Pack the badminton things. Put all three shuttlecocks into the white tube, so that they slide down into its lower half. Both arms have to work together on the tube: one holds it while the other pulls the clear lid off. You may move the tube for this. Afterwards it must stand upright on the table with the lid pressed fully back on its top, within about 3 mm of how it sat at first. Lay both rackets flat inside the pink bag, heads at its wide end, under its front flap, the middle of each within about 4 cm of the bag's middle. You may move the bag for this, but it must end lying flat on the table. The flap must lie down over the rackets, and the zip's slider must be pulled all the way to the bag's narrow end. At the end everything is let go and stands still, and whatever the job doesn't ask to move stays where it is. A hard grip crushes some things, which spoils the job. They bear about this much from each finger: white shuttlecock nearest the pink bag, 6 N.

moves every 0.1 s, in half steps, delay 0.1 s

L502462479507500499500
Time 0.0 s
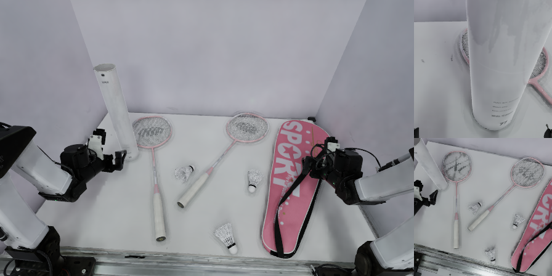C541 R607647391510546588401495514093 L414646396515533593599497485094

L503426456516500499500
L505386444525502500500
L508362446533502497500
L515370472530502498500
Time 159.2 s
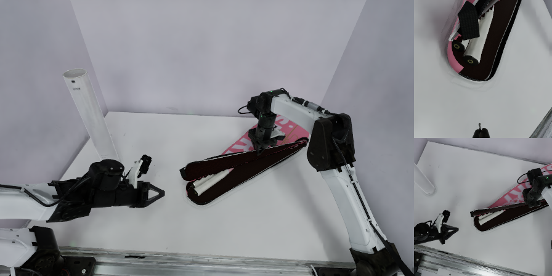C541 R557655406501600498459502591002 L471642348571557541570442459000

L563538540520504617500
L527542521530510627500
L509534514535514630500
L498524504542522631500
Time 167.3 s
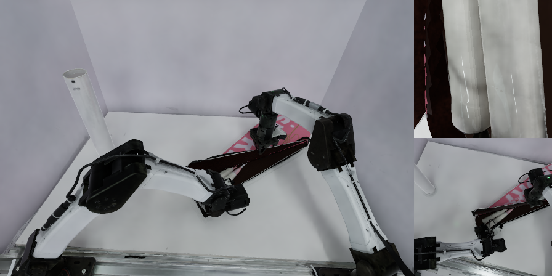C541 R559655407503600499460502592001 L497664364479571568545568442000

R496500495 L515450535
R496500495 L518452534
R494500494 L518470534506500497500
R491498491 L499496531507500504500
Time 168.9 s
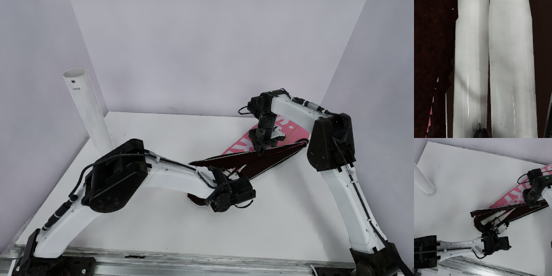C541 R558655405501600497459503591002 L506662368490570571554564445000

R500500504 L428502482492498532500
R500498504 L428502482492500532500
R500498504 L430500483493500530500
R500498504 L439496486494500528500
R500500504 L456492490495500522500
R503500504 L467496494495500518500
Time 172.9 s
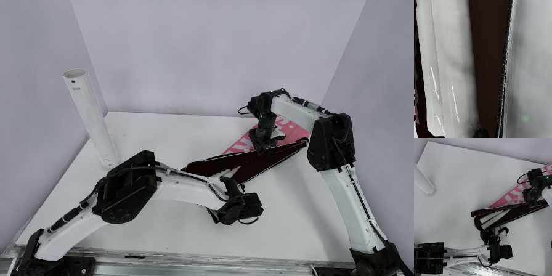C541 R558655406501600498459503591002 L505664360480570569545569444000

L494492515
L497492510
L497492510
L497492510
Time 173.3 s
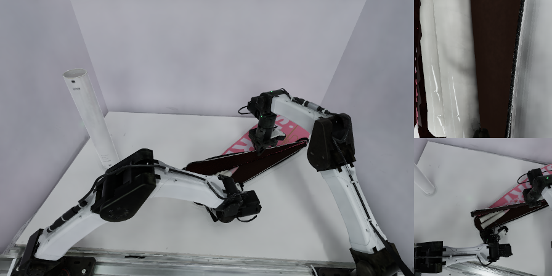C541 R558655406501600498459503591002 L505664361480570569545569443000

L497492510
L498492508
L499494506
hold
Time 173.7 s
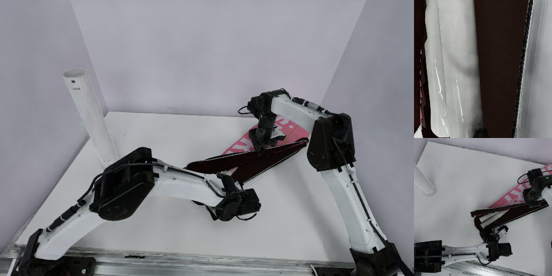C541 R558655406501600498459503591002 L504663362480570569546569443000

hold
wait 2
L504490493
L509478487
L500464500
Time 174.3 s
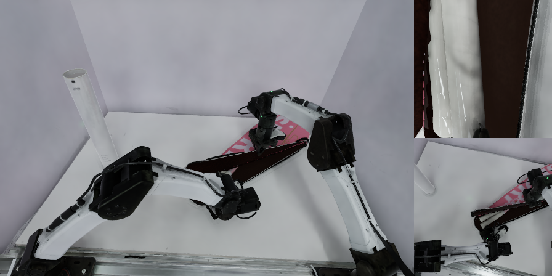C541 R558655406501600498459503591002 L504663362480570569545569443000

L493450512
L478456538
L465468558
L465486549
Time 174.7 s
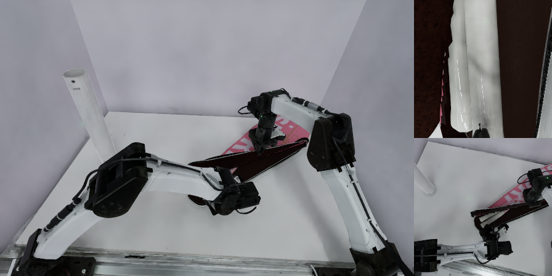C541 R558655406501600498459503591002 L503658364481570569546569444000

L474508545
L487518534
L498516521
L510514507
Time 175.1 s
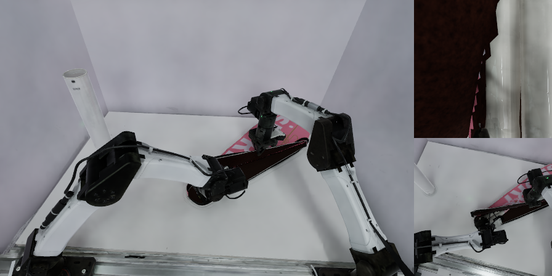C541 R558655406501600498459503591002 L495659372478570568544570443000

L513512505501502494500
L513518498
L511522492
L508522489
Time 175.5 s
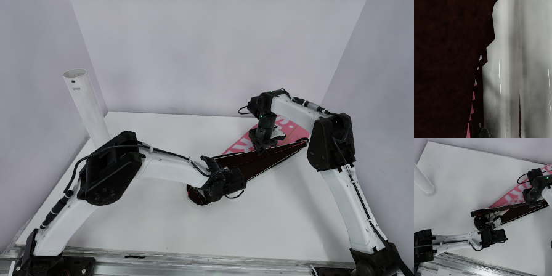C541 R558655406501600498459503591002 L496659373479569569545569444000

L506520485
L501520480
L500516479
L497514476
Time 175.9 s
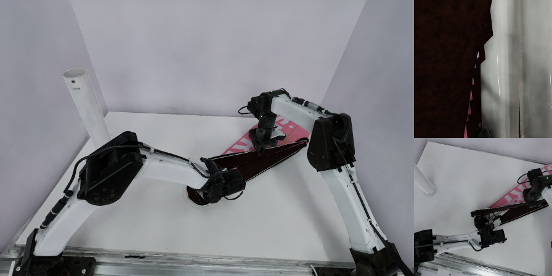C541 R558655406501600498459503591002 L495660373479568570545570445000

L496514473
L499514472496500495500
L502512471497500494500
L510508473497500494500
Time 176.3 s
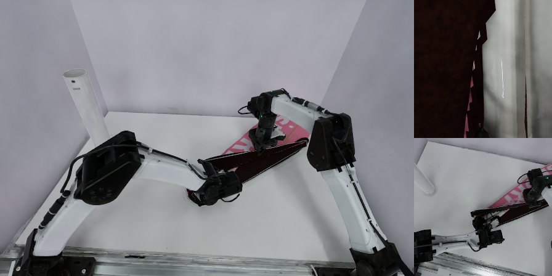C541 R558655406501600498459503591002 L492661372477568570544571445000

L515508476495500493500
L517508480495500493500
L517508480495502493500
L517508480497502494500
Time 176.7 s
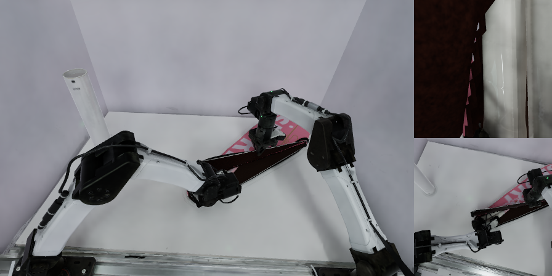C541 R558655406501600498459503591002 L491661371477568570544571445000

L517508480497502494500
L515508481497500494500
L512508486497500494500
L506508492496500495500
L504508497
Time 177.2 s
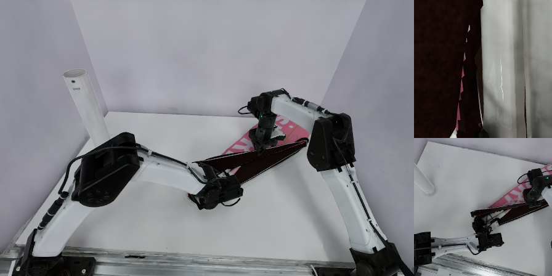C541 R558655406501600498459503591002 L493661369479568570545570445000

L504508497
L503506499
L503506499
L502504501
L502504501
hold
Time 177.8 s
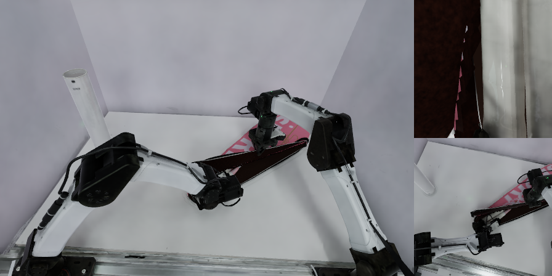C541 R558655406501600498459503591002 L493661369480569570546570445000

hold
hold
hold
hold
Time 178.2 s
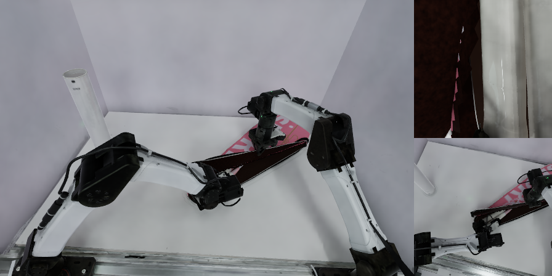C541 R558655406501600498459503591002 L494662369480570569546569444000

hold
L497480496499500497514
L500458491499502493507
L509450487495506468524
L516450483489510444516
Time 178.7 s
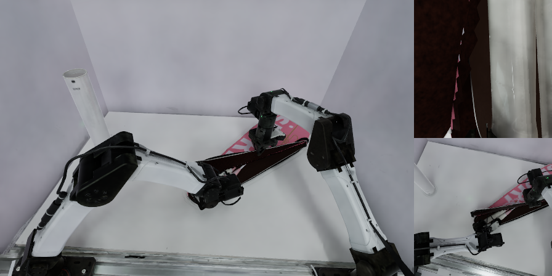C541 R558655406501600498459503591002 L494661368483572567548566442010

L522452484488514424536
L544454489489518410524
L557468508491516407534
L565480519492514408521
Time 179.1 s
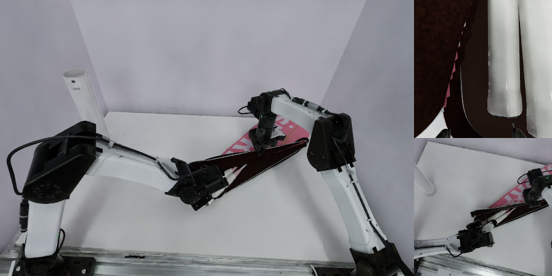C541 R558655406501600498459503591002 L495656362516579559564537433054

L563500531497512433514
L556512536502508454500
L546514533506506472500
L525534525507502488500
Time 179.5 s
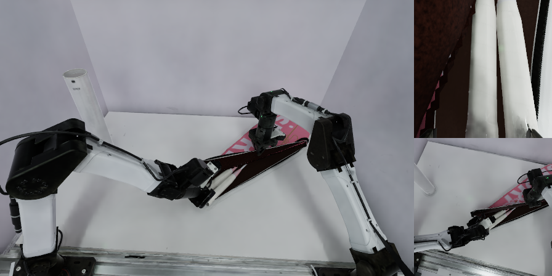C541 R558655406501600498459503591002 L502657365538574555569516430067

L509548516
L499548515
L493536514506498501495
L491526513505498503495
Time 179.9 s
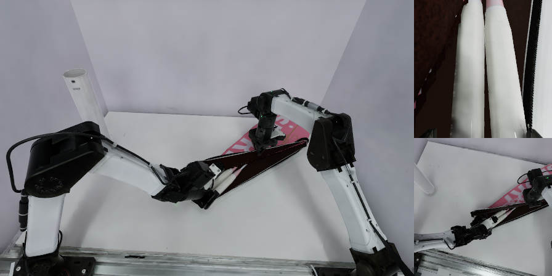C541 R558655406501600498459503591002 L505663366543572554569513429067

L489518512505498503490
L488516514506498506490
L486516513506498506490
L485516515506496506490
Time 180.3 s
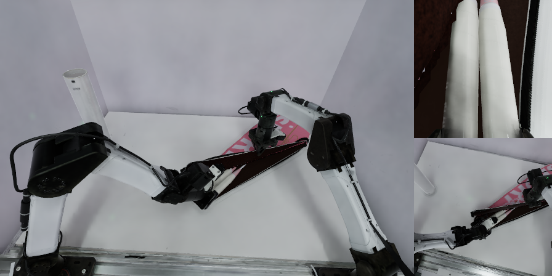C541 R558655406501600498459503591002 L506663366544572554568512428055

L486516513506496506490
L487516511503496506490
L485514510502494505490
L486514509502494505495
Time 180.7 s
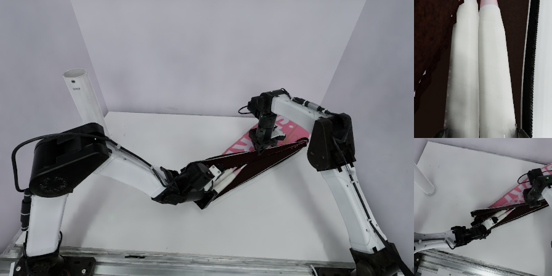C541 R558655406501600498459502591002 L506663367545570555568514428050

L486514506500494504495
L486514506500494504495
L484514505499496506505
L484514505499496506500
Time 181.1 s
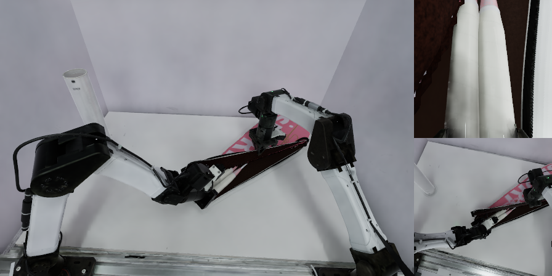C541 R558655407501600498459502591002 L506663367545570556568514428050

L484514505499496506500
L479514505499498506500
L475514505499500506500
L470514505496502507500
L466514505495504509500
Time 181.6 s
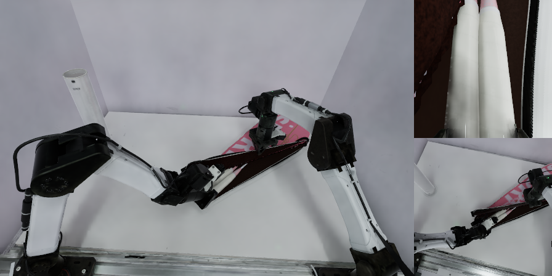C541 R558655407501600498459502591002 L506663367546569557568514428050

R498500495 L462514503494506511500
R498500495 L460516499494506511500
R499500493 L463516496493506512500
R501500494 L468516492492504511500
